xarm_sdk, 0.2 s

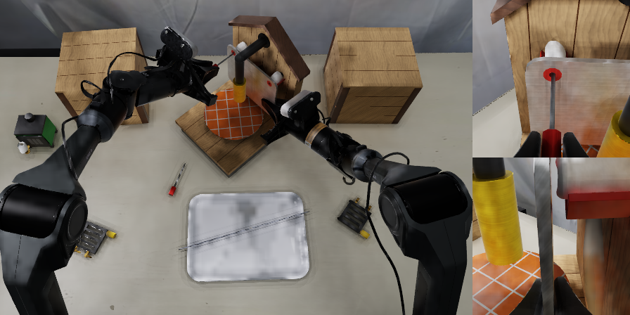R 500 -61 129, 73 66 -19, 67 -74 -1, 4. L 536 64 201, 60 -65 -46, -73 -68 0, 10. Camera 4 6 852, 45 0 -89, 0 -100 -1
right.set_servo_cartesian([499.9, -61.0, 129.3, -177.4, -78.8, 39.5])
right.set_gripper_position(38)
left.set_servo_cartesian([536.0, 64.0, 201.0, -180.0, -62.5, -47.2])
left.set_gripper_position(91)

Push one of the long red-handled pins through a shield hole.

right.set_gripper_position(0)
left.set_servo_cartesian([536.3, 62.8, 201.5, -179.8, -62.5, -47.8])
left.set_gripper_position(0)
